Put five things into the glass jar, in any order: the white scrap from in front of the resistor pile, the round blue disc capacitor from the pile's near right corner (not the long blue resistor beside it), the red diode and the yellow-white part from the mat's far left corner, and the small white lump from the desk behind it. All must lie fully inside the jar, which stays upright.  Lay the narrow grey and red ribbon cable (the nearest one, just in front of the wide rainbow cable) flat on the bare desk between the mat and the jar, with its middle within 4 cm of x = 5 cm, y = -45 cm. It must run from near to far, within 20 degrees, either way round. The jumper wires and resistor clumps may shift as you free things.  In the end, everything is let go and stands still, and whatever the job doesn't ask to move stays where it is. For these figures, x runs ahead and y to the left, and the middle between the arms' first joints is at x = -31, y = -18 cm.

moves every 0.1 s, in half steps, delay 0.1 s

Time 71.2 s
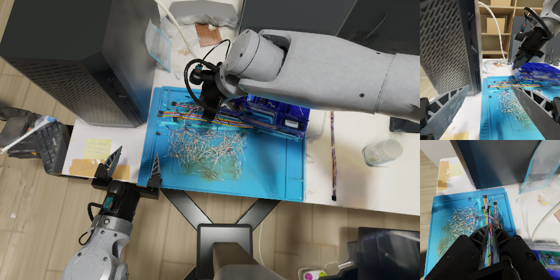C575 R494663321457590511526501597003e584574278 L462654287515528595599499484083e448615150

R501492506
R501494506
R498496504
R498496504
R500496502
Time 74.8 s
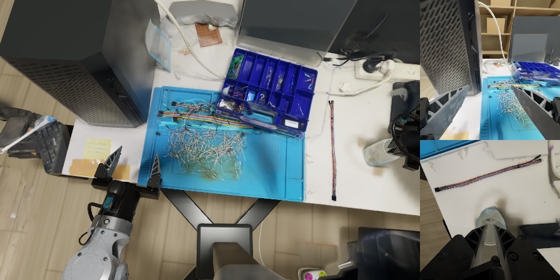C575 R618671291500600500536500593011e637565229 L462654287515528595599499484083e448615150

hold
hold
hold
R502470502500500500512
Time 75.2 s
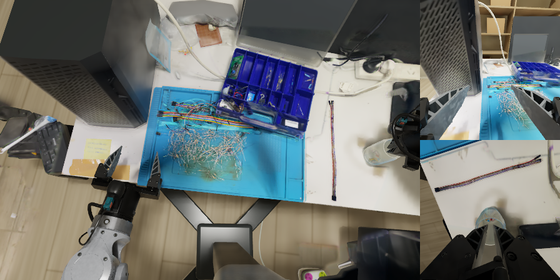C575 R618671291500600500536500593010e637565228 L462654287515528595599499484083e448615150

R502440500500500500512
R499412506504500500507
R499400506
R499434508
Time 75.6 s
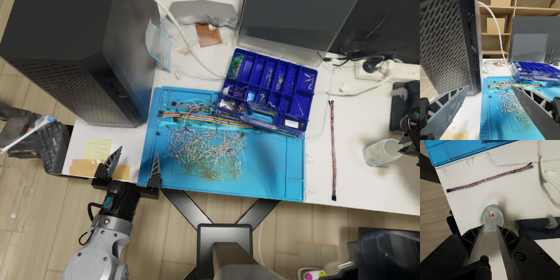C575 R618659291499600498536502593021e637562225 L462654287515528595599499484083e448615150

R501474508
hold
hold
hold
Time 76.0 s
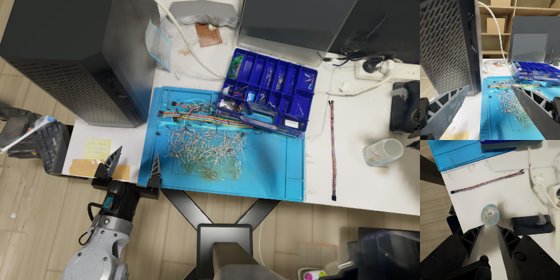C575 R618653292499600500536500593021e637559222 L462654287515528595599499484083e448615150

R498500502e498496504
R495498511502498500500e495492509
R489496524508496499500e493488513
R482494536512494501500e490484517
R471492548514490502500e485480524
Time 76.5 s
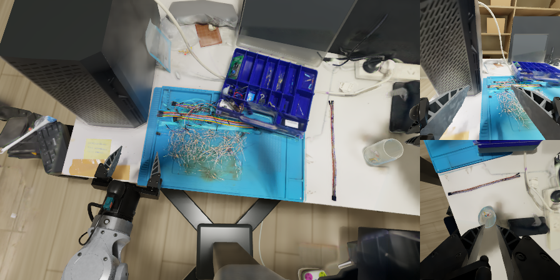C575 R616652295499600504534496594021e636557224 L462654287515528595599499484083e448615150

R463490559517490504500e479476531
R450488568519490506500e476474537
R437486576523488505500e471474544
R421486582525486509500e466474548
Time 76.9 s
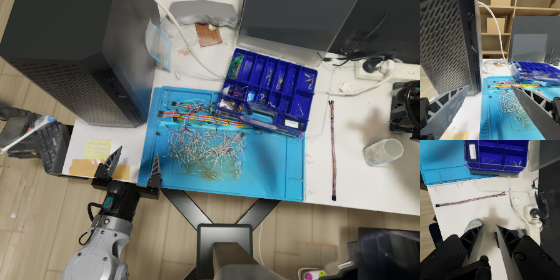C575 R606650309494598519528484595021e631553230 L462654287515528595599499484083e448615150

R403486584526488513500e460476555
R387486586526490515500e455480560
R369488586528488519500e450486566
R355490582527490523500e444492569
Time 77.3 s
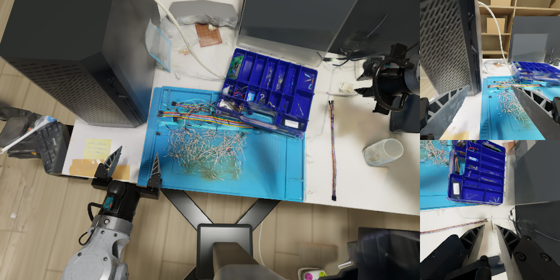C575 R585645327481590538524467591021e623548241 L462654287515528595599499484083e448615150

R343490571525496525500e440498572
R332492564526498529500e434504572
R327496551522500532500e430512571
R329500539516506534500e428522569
